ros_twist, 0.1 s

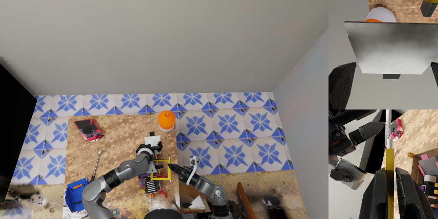R 283 -35 179, 56 81 -17, 25 -37 -90, 8. L 373 43 182, 68 -24 -70, -1 95 -32, 74. Camera 73 13 1146, 44 -3 -90, -3 -100 2

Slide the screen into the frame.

right_twist: {linear: {x: -0.001, y: -0.001, z: 0.003}, angular: {x: 0.00, y: 0.00, z: 0.00}}
right_gripper: {position: 0.000}
left_twist: {linear: {x: -0.008, y: -0.062, z: 0.000}, angular: {x: -0.03, y: -0.09, z: -0.14}}
left_gripper: {position: 0.034}
